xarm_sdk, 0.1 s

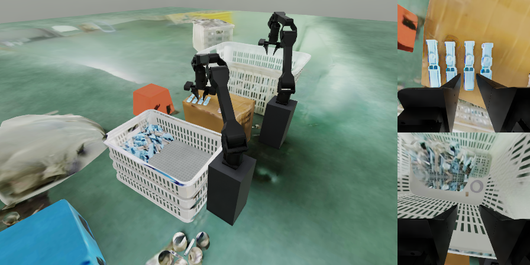R 246 -680 448, 4 -18 -98, -98 -19 -1, 40. L 396 -24 309, 10 -17 -98, -95 -32 -4, 29. Camera -222 835 841, 48 -65 -59, -81 -59 0
right.set_servo_cartesian([245.6, -679.8, 448.3, -179.6, -10.8, -78.9])
right.set_gripper_position(397)
left.set_servo_cartesian([396.1, -23.7, 309.5, -177.5, -11.1, -71.8])
left.set_gripper_position(288)

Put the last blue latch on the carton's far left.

right.set_servo_cartesian([245.6, -679.8, 448.4, -179.6, -10.8, -78.9])
right.set_gripper_position(395)
left.set_servo_cartesian([395.9, -23.7, 309.3, -177.5, -11.1, -71.8])
left.set_gripper_position(299)
